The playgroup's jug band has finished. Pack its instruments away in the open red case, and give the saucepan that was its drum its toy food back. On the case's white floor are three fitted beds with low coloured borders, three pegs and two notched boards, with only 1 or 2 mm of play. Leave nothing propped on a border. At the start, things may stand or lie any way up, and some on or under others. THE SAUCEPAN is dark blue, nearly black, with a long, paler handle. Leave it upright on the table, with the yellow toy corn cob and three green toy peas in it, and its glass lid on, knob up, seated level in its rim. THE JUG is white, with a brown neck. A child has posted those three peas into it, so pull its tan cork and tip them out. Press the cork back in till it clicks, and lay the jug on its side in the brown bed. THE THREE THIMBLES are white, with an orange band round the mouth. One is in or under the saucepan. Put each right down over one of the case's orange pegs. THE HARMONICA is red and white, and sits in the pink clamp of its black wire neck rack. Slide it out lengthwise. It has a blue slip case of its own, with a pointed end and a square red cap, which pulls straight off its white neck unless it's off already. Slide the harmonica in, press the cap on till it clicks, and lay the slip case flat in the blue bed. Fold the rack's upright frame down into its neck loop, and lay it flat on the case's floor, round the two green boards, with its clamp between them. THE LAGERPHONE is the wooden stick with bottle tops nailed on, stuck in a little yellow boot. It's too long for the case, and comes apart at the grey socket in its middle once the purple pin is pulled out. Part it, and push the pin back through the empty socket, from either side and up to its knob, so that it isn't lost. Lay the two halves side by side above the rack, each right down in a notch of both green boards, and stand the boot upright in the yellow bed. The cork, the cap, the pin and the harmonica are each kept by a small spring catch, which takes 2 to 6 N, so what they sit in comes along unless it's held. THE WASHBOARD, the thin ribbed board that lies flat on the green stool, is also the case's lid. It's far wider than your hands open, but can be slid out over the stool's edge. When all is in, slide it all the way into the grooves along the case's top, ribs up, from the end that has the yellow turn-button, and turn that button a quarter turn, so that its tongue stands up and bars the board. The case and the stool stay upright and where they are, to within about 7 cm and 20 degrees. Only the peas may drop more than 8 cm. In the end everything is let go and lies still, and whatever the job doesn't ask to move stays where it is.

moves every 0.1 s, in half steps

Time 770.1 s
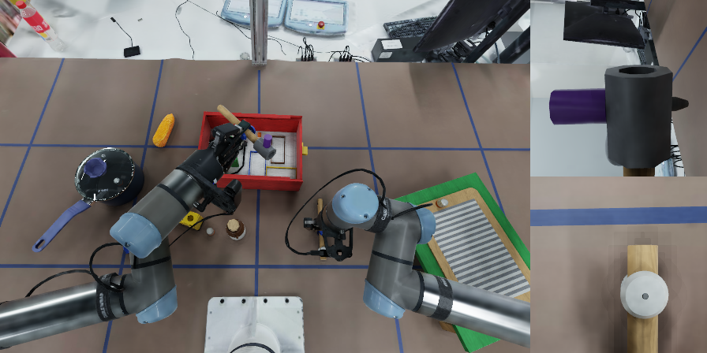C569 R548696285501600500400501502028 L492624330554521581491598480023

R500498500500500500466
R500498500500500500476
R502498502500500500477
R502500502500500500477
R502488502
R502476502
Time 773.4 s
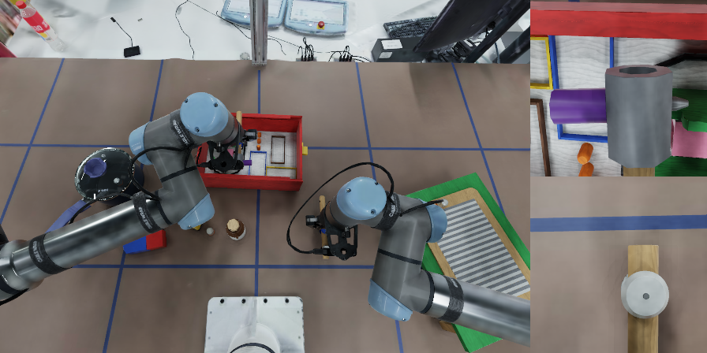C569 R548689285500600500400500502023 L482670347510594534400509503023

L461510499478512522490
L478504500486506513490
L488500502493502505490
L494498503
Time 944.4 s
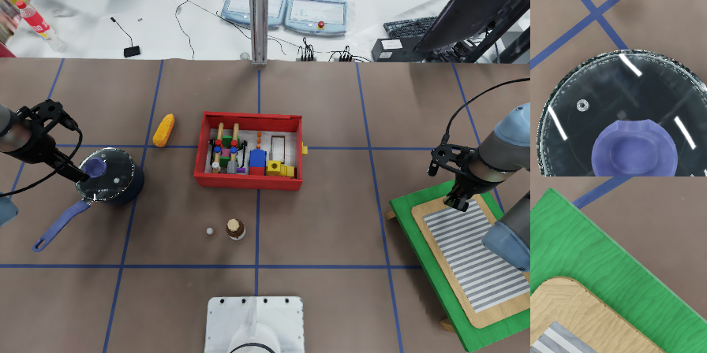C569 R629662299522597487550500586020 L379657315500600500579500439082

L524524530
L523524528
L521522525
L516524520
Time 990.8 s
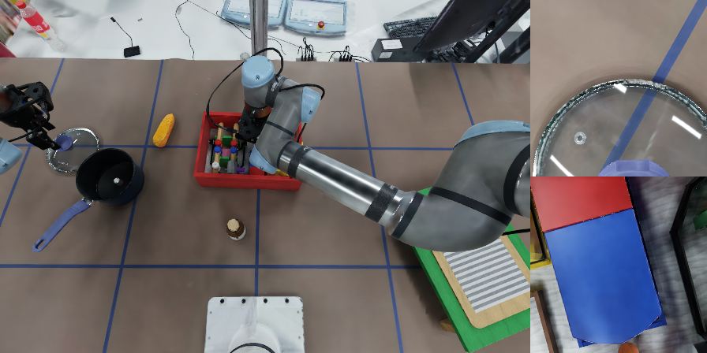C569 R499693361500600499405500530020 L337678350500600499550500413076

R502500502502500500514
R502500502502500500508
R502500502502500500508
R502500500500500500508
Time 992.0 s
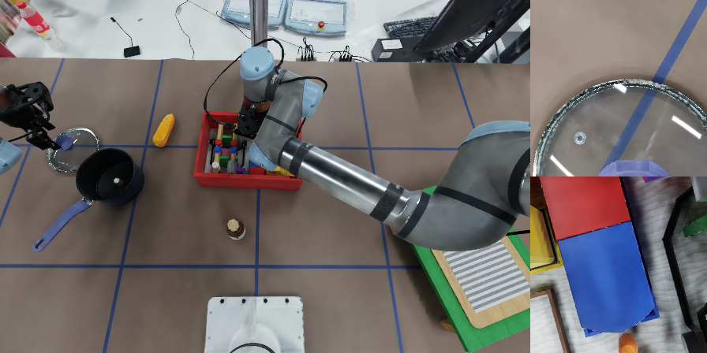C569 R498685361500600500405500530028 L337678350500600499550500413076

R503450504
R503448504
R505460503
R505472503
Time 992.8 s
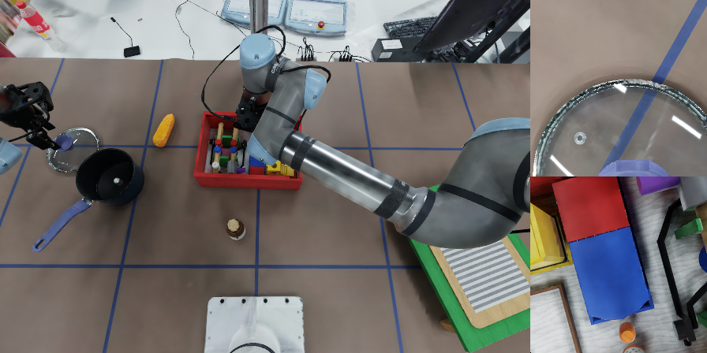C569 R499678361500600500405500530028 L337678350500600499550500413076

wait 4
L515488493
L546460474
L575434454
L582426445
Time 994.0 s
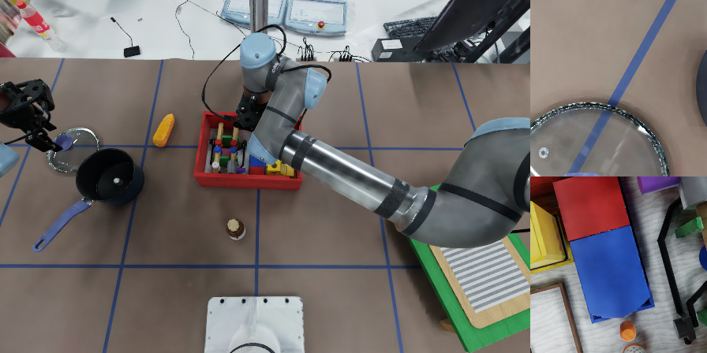C569 R499678361500600500405500530028 L347668343500600500550500413076

L507496495
L504500497
hold
hold
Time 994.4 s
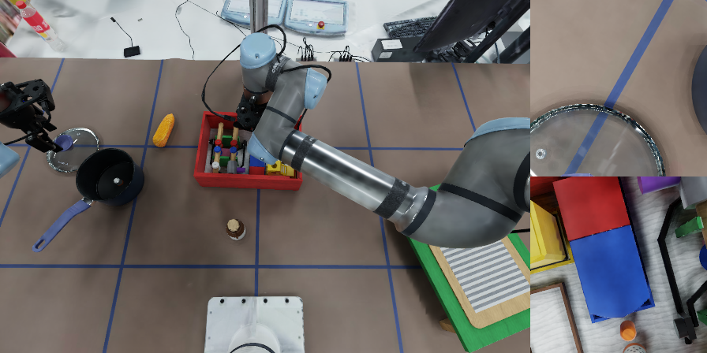C569 R499678361500600500405500530028 L348668343500600499550500413076

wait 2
L538510473498500502500
L622522407
L700524336500500500500
L682520350
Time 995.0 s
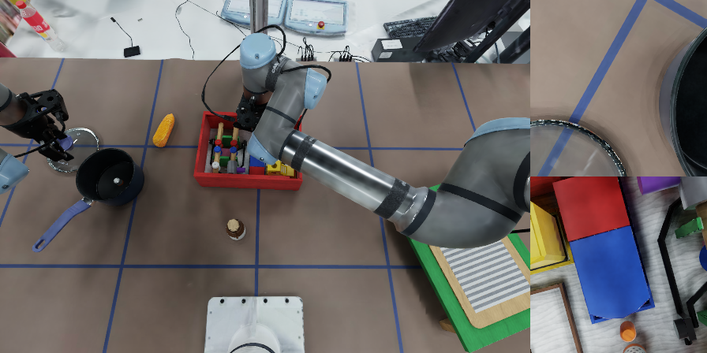C569 R499678361500600500405500530028 L360670334499600499550500413076

L674510347
L617502394
L573500432
L540498462
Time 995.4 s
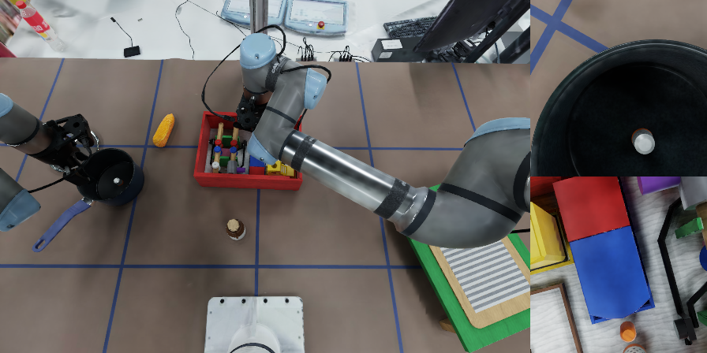C569 R499678361500600500405500530028 L376671320500600499550500413076

L519498482
L509498492
L503500495
hold
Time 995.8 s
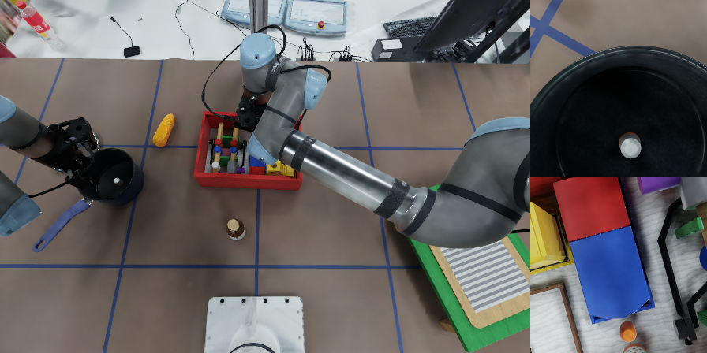C569 R499678361500600500405500530028 L378671318500600499550499413076

hold
hold
hold
hold
L505510505502500500461
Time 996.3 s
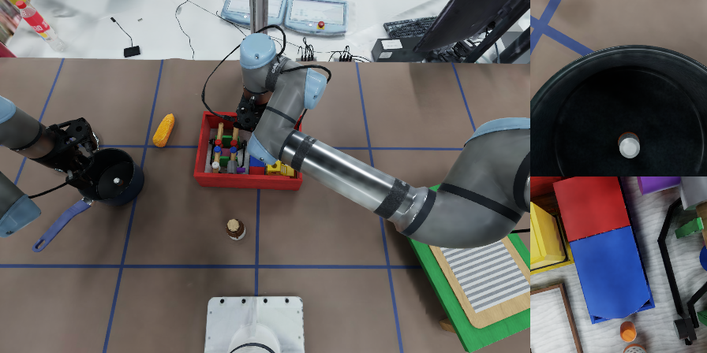C569 R499678361500600500405500530028 L378671318500600499550500413076

L507522507500500500461
L512532508500500500461
L516540509
L514532508500500500469
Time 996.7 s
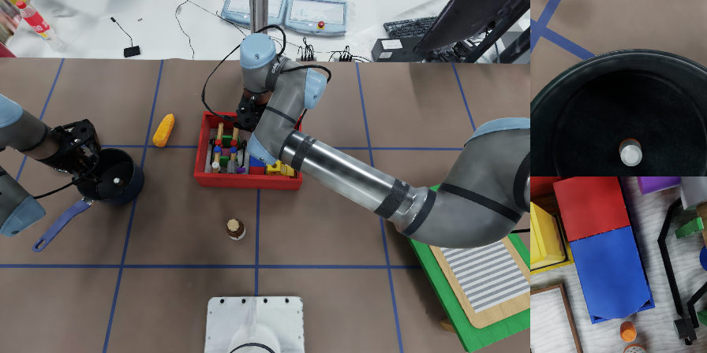C569 R499678361500600500405500530028 L379674319500600500550500413046

L514534508500500500484
L514536508
L516540507
L516544509
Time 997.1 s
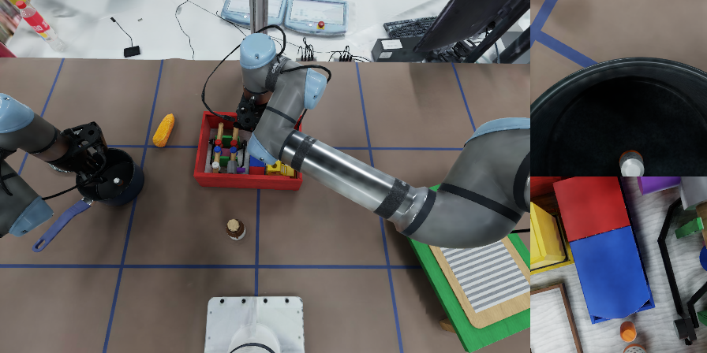C569 R499678361500600500405500530028 L380678319500600500550500413037

L514534508
L511534506
L511532504
L511534504
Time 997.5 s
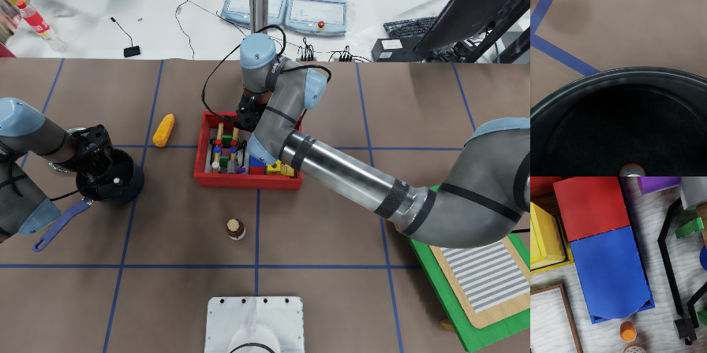C569 R499678361500600500405500530028 L382682320500600500550500413037

L509534505
L509530505
L507528503
L504526501
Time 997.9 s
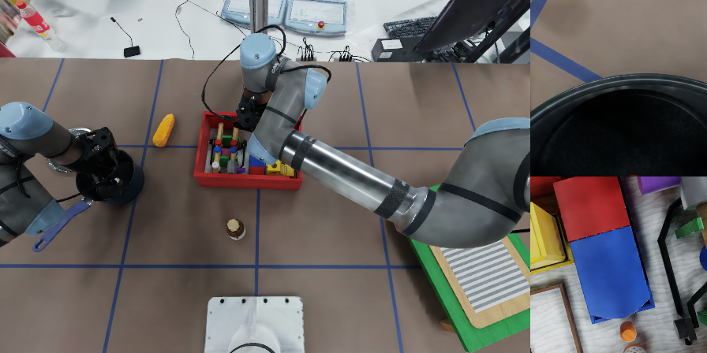C569 R499678361500600500405500530028 L383686321500600500550500413037

L502524502
L502522502
L502522502
L502520502
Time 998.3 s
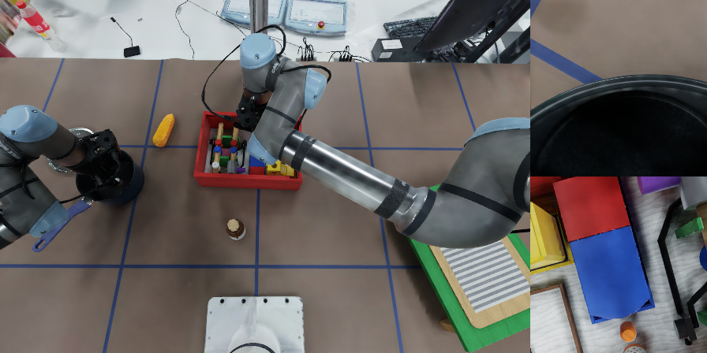C569 R499678361500600500405500530028 L383689321500600500550500413037

L502516500
L502516500
L500514500
L500512500
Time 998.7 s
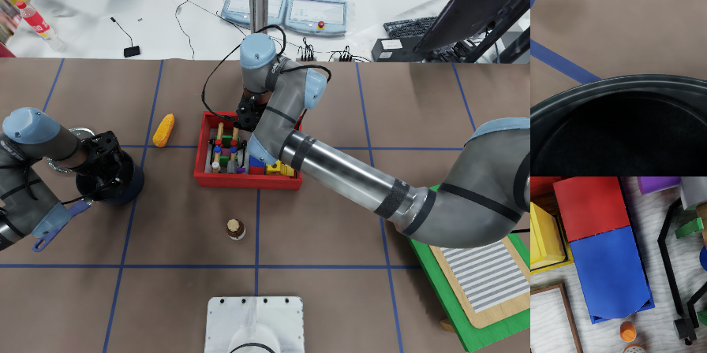C569 R499678361500600500405500530028 L383690321500600500550500413037

L500512500
L502510500
L502510500
L502510500
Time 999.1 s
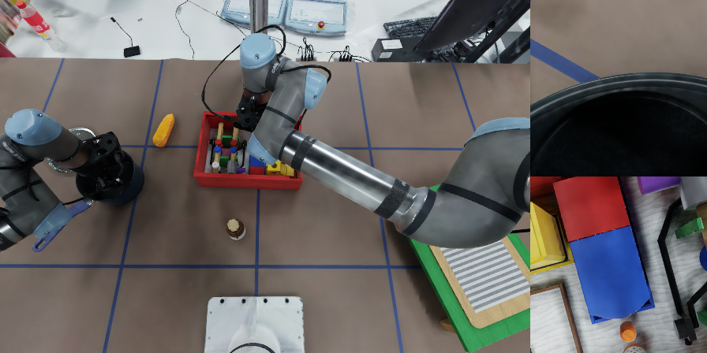C569 R499678361500600500405500530028 L383692321500600500550500413037

L502510502
L500510502
L500510502
L500510500
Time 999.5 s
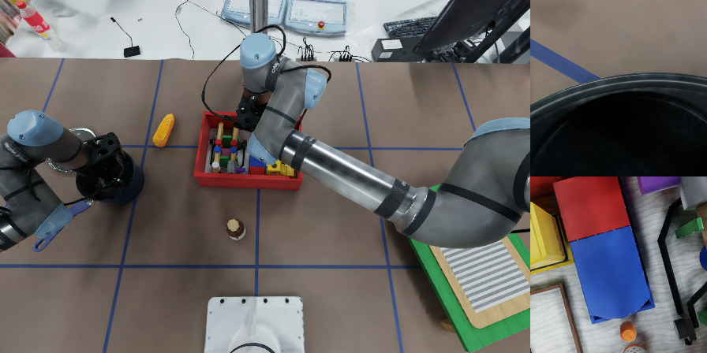C569 R499678361500600500405500530028 L383693321500600500550500413037

L500510500
L502510500
L502510500
L502508500
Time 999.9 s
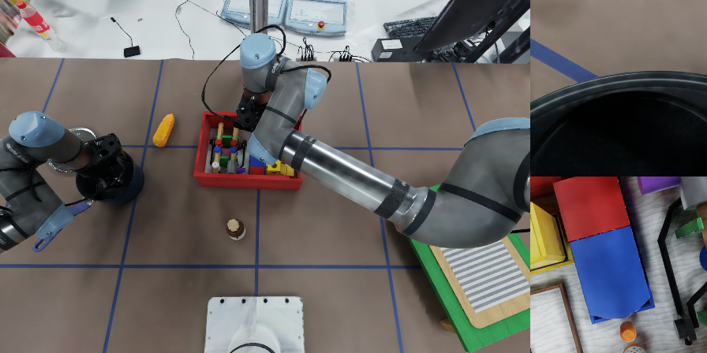C569 R499678361500600500405500530028 L383694321500600500550500413037

L502506500
hold
hold
hold
hold
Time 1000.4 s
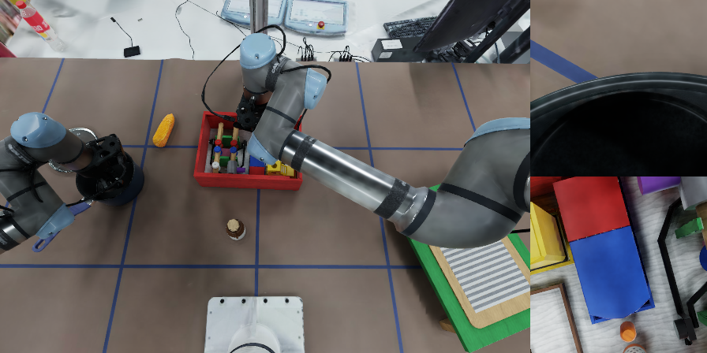C569 R499678361500600500405500530028 L383694321500600500550500413037

L500500500500500500463
L500498500500500500463
L500498500500500500463
hold
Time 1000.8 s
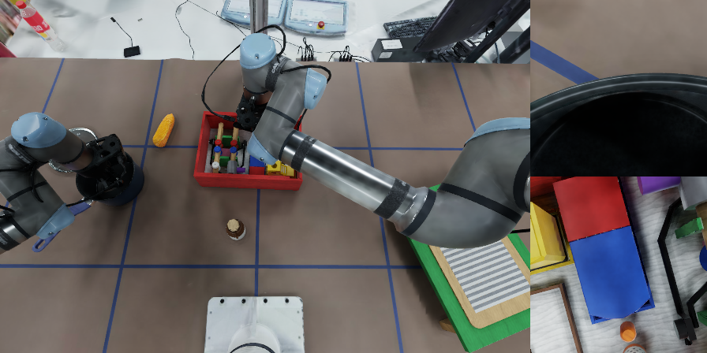C569 R499678361500600500405500530028 L383694321500600500550500413024

L500498500500500500471
L500498500500500500480
L500498500500500500480
L500486500500500500480
L498476502
L498464502
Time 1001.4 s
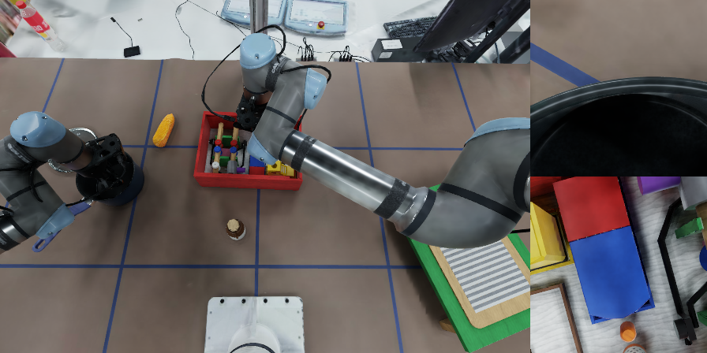C569 R499678361500600500405500530028 L383693321500600500550500413020

L496458501
L498454500
L498452500
L498460500
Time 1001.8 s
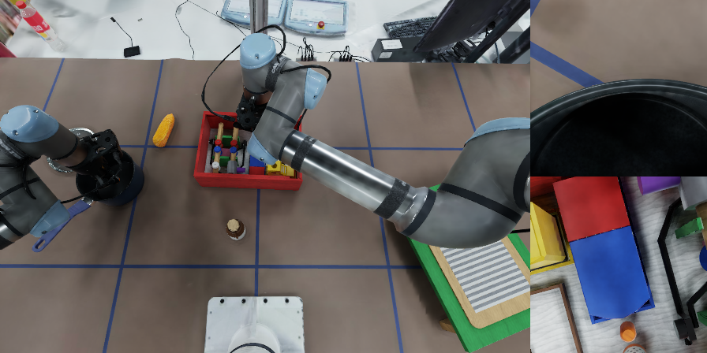C569 R499678361500600500405500530028 L383688321500600500550500413019

L498460500
L498458500
L498456500
L498452500
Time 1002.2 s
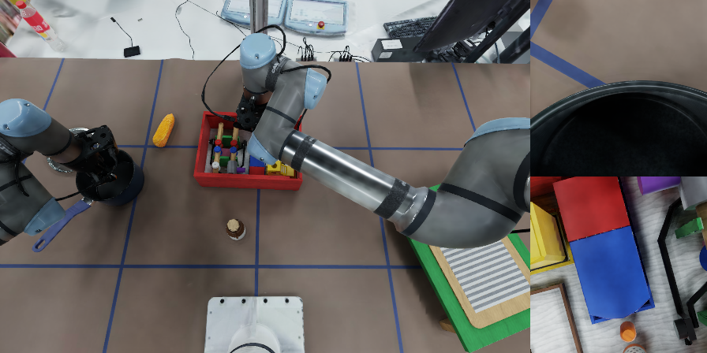C569 R499678361500600500405500530028 L383683321500600500550500413019

L498452500
L498450500
L498460500
L498460500
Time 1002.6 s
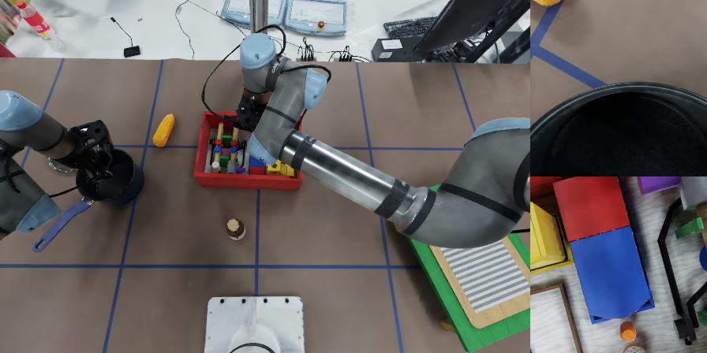C569 R499678361500600500405500530028 L384677321500600500550500413019

L498458500
L496456501
L496452501
L496452501
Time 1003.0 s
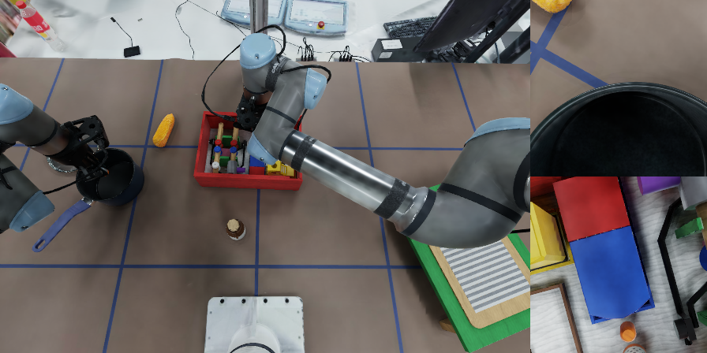C569 R499678361500600500405500530028 L383672321500600500550500413019

L498450500
L498460500
L498472500
L498482500
